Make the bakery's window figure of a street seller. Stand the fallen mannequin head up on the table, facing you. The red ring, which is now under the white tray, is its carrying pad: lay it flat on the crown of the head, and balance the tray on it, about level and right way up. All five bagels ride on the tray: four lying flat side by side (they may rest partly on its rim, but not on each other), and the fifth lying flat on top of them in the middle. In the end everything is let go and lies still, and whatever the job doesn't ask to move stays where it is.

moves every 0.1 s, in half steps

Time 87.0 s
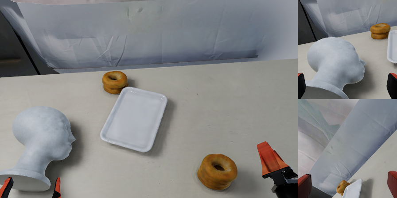C552 R569620310480498598559580513100 L430634297490522597598520506100

R498500502499498492460
R494502503499496484460
R489502507498494472460
R489500511500492460469
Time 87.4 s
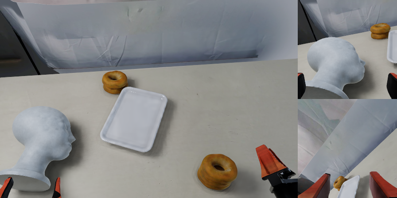C552 R567622311477502597565575514046 L430634297490522597598520506100

R489494515502492452482
R488490517504492450494
R486488517507492448500
R486490519509490449500
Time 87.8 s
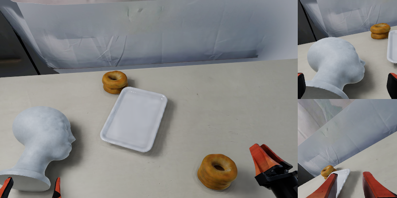C552 R564623313471509595581556519035 L430634297490522597598520506100

R482490519511490449500
R482488521510490451500
R480486520512490451500
R478486522512490451500
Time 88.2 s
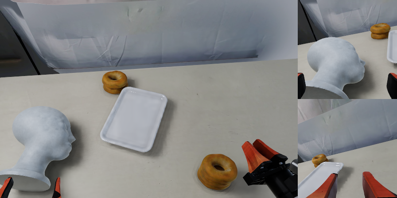C552 R560623315467514594591532527035 L430634297490522597598520506100

R476488522514488451500
R474488524514488451500
R472488524516486453500
R470486523516484453500
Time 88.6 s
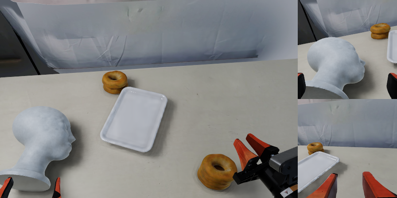C552 R556624318464518592593506536035 L430634297490522597598520506100

R468486525518482453500
R466488525518482453500
R461490527518480457500
R460490527516478459500
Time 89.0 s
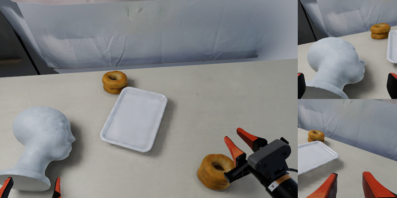C552 R551625321459522589586478545035 L430634297490522597598520506100

R457492528515478461500
R459492531517478461500
R457496530517476461500
R455496530517476461500
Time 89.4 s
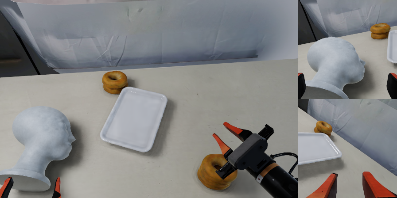C552 R545626325454526585574458553035 L430634297490522597598520506100

R453500532517474463500
R453502532517472463500
R451504532517470465500
R451506532517468465500
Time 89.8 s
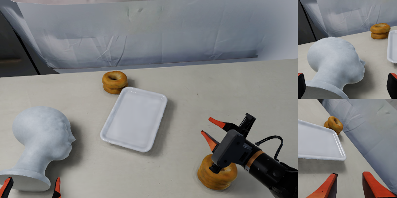C552 R538629330447532579551438560035 L430634297490522597598520506100

R451510534517468467500
R451512536517466469500
R453516534517466469500
R455516536517466471500
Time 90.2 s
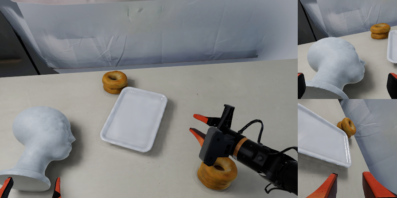C552 R531633335441537571529428562035 L430634297490522597598520506100

R459522534517464469500
R461524537517462471500
R463526535516460473500
R465528533516460473500
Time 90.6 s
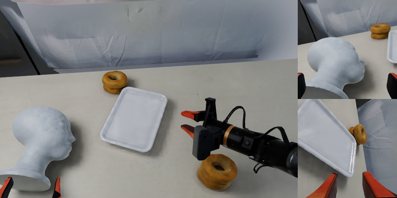C552 R525639341433544560500419559035 L430634297490522597598520506100

R471530534516460475500
R475532534516460475500
R479534532518460476500
R481536530518460476500
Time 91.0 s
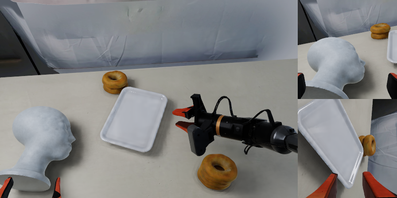C552 R522645347428549548476416549035 L430634297490522597598520506100

R485538531518460478500
R489538529516460479500
R494526520511472485500
R499522516509476487500
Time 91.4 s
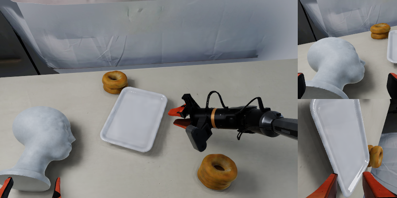C552 R520651352425555538458417536035 L430634297490522597598520506100

R499520514509478489500
R501520516509478491500
R501518514507482491500
R501510508505488494500
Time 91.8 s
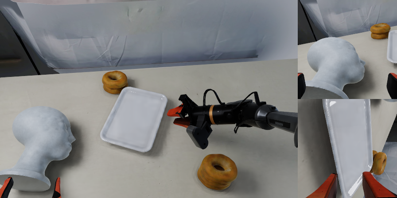C552 R520654354425558532449418527035 L430634297490522597598520506100

R501510506504490496500
R501510508504488496500
R501514510505486494500
R503514512505486494500
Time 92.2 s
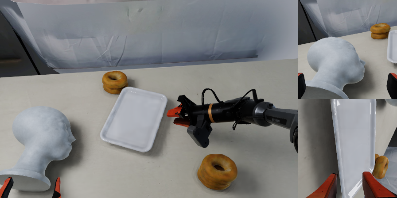C552 R521656355425559529445419522035 L430634297490522597598520506100

R503510508502490496500
R502504504
hold
hold
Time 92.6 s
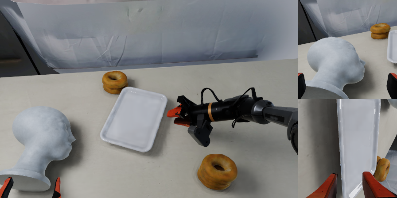C552 R521657356425560527443420519035 L430634297490522597598520506100

hold
R488512503
R474526504
R457540506498498500500
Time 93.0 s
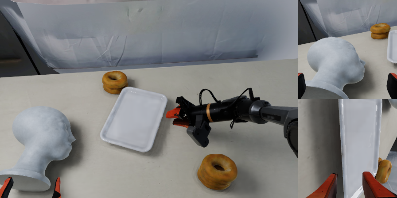C552 R519660356424560526443420520035 L430634297490522597598520506100

R451544510
R463534513
R469528513
R471522515
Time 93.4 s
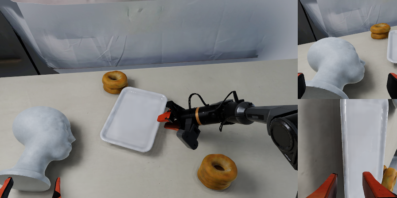C552 R513665357424560524443420519035 L430634297490522597598520506100

R471520515
R475518514500502498500
R483512509
R487510507
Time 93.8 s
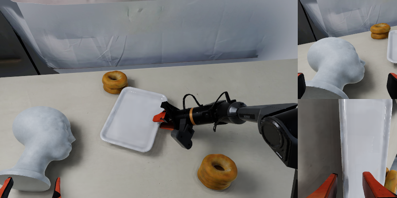C552 R509668358424561524442421519035 L430634297490522597598520506100

R487510507
R485512509
R485512509
R485512509
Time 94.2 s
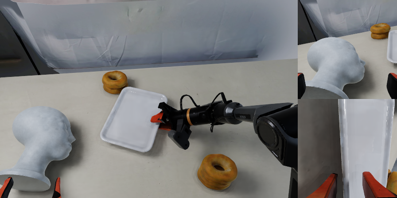C552 R507670359424561524442421520035 L430634297490522597598520506100

R487508507
R492504505
R495502506
R497502506
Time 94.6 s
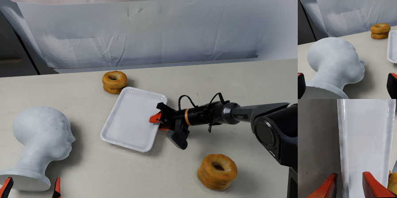C552 R506671359425561524442421520035 L430634297490522597598520506100

R498502504
hold
hold
hold
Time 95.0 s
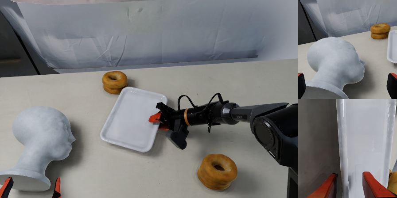C552 R506671360425561525442421520035 L430634297490522597598520506100

hold
hold
R500500500500500500476
R500500500500500500476
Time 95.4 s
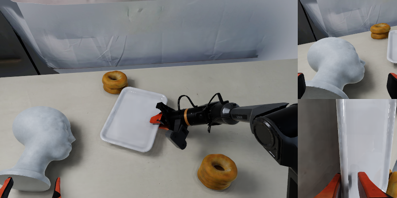C552 R506671360425561525442421520017 L430634297490522597598520506100

R500500500500500500489
hold
hold
hold
R502486502502500504489
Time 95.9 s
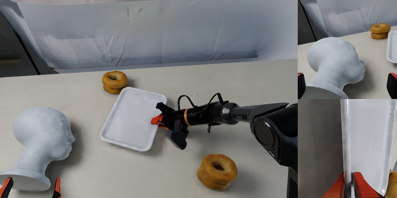C552 R506671360425561525442421520011 L430634297490522597598520506100

R504474504503500510489
R504454502504500518490
R504442498508500523491
R504426498509498529492
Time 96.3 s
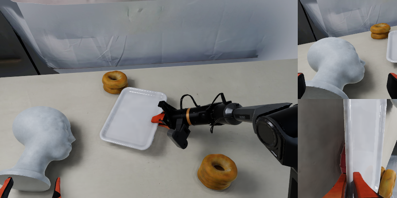C552 R506668360421555527448417519009 L430634297490522597598520506100

R500404500513498535492
R498402502513498535492
R498410500511498531492
R498436500508498523492
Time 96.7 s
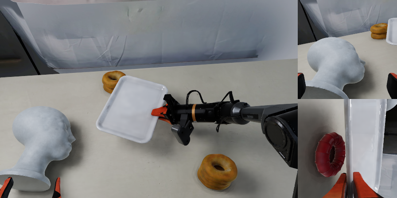C552 R506658360414543529460410515009 L430634297490522597598520506100

R500456498507498515492
R500468498505500510492
R502472498503500508492
R500470498503500508492
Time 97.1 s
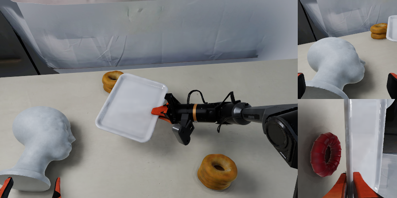C552 R505656360413540529463408514009 L430634297490522597598520506100

R500470500503498508492
R500476500503498506492
R500486500
R500492500
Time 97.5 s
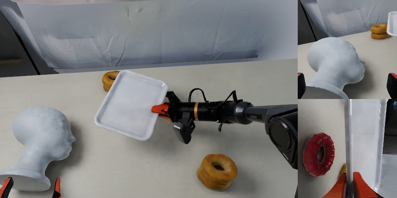C552 R505653360412537529465407512009 L430634297490522597598520506100

hold
hold
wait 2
R517496510498506500492 L496500502492498501500
R532490519498514498492 L494500503484496503500
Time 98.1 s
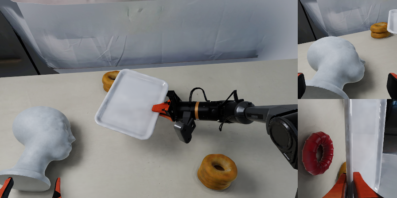C552 R506652361412536531466407513009 L430634298490525596598520505100

R553484531498522498492 L489498507471496505500
R569482538496528496492 L487494511465494507500
R555490533497522494492 L489494509473496506500
R559492533497524494492 L487496511471494505500
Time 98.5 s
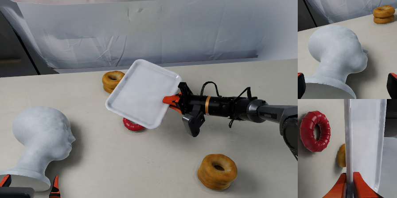C552 R515648366416536540468407517009 L428634299487539591597523504100

R565490532497526494492 L487500513467494505500
R562492530497524494492 L487498513471494505500
R569490532496526496492 L487498515469494505500
R573488533496528496492 L486500517467492507500
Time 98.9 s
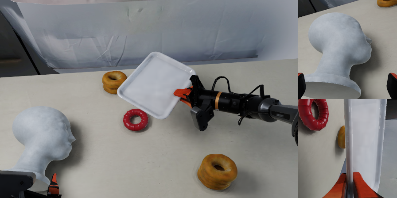C552 R525644371423538551469407522009 L426635301482555581596527503100

R568490530496526496492 L487498515469492505500
R572488530496528496492 L486500517469492505500
R575484533496528496492 L486502519467492507500
R570488528496526496492 L490502517471494505500
